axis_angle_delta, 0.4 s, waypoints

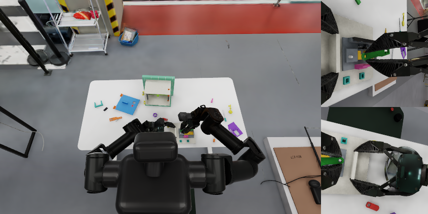R 356 -162 74, -8 41 -91, 98 19 0, 14. L 361 -126 13, 2 -86 -50, -100 -2 0, 70. Camera -122 -30 1256, 49 1 -87, 1 -100 -1

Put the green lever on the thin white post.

right position: 0.0 0.1 -1.4; rotation: 0.33 -0.51 -0.79 0.1; gripper: 0.0
left position: 0.0 0.0 0.0; rotation: 0.11 -0.25 0.96 0.1; gripper: 2.9
